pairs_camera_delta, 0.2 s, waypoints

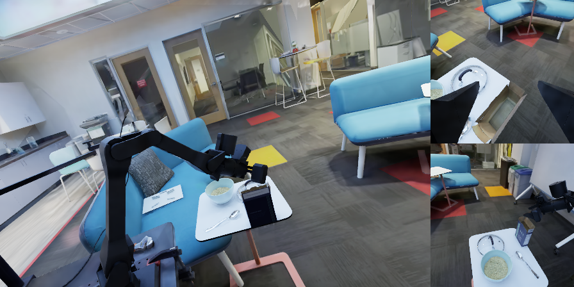R 147 107 780, 72 19 66, 66 8 -75, 86. Camera 623, -29 -90 -33

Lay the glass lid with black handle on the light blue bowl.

position x=-1 y=-4 z=+8 rotation rx=+0.9 ry=+0.7 rz=+1.7 grip=+1
